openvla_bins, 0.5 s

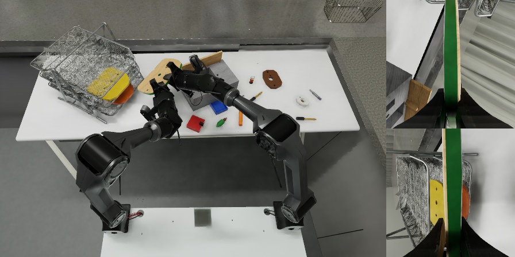R -94 -187 891, -72 -23 66, 44 59 68, 12. L -114 -157 878, -19 -68 71, -43 -59 -69, 12. Camera 895, 1 -49 -87

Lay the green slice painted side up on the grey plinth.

128 128 126 128 127 128 5 130 128 127 129 130 128 86
